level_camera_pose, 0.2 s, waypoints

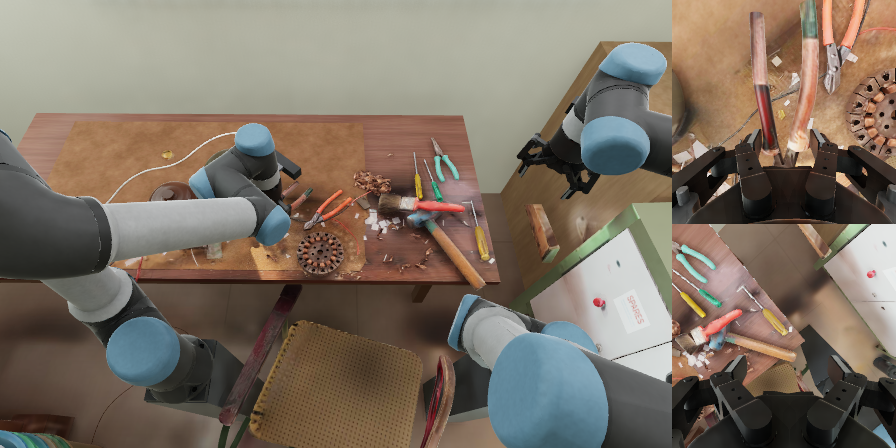R 437 646 474, 1 100 -1, 77 -2 -64, 85. L -166 880 548, 0 100 0, 75 0 -66, 51. Camera 960, 0 86 50, 100 0 0
R609662369501600499577498436085 L458720387500600500575500434051

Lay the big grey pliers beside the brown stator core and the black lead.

L457732382500600500576500435011
